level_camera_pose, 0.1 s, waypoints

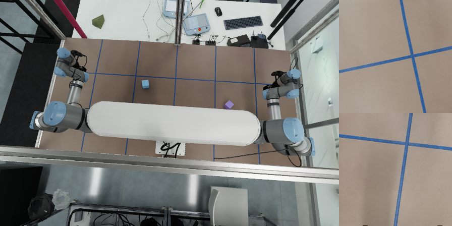R 856 1413 544, -2 100 -2, 100 2 7, 88. L -780 1394 725, -12 99 7, 95 14 -27, 88. Camera 1621, 0 97 24, 100 0 0
R714853386498600498600502507088 L305849431488599507595514473088

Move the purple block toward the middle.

R710856386
